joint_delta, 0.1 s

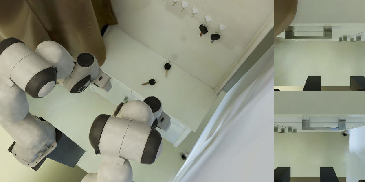R joints 21 15 -6 -160 13 175 48, 355 -154 200, 0 0 -100, 0 -100 0, 77. L joints -10 14 1 -161 -2 175 38, 354 176 200, 0 0 -100, 1 -100 0, 76. Camera 45 -295 1781, 24 16 -96, 57 -82 0

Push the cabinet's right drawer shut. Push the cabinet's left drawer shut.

R499498501497501499499501 L502500498498499502501502
